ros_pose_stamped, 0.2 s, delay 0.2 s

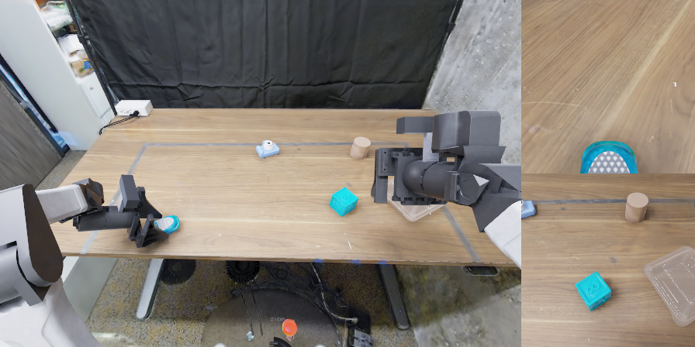R 339 -252 222, 75 -1 -67, 0 -100 1, 73. L 378 308 25, 42 -73 -54, -86 -51 1, 74. Camera 12 11 625, 69 2 -72, 2 -100 -1
right_pose: {position: {x: 0.3393, y: -0.2518, z: 0.2219}, orientation: {x: 0.913, y: 0.000, z: 0.408, w: 0.004}}
right_gripper: {position: 0.0728}
left_pose: {position: {x: 0.3779, y: 0.3083, z: 0.0253}, orientation: {x: 0.764, y: -0.431, z: 0.414, w: 0.243}}
left_gripper: {position: 0.0737}

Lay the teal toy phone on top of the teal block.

right_pose: {position: {x: 0.3393, y: -0.2518, z: 0.2218}, orientation: {x: 0.913, y: 0.000, z: 0.408, w: 0.004}}
left_pose: {position: {x: 0.3757, y: 0.3038, z: 0.0196}, orientation: {x: 0.768, y: -0.428, z: 0.408, w: 0.246}}
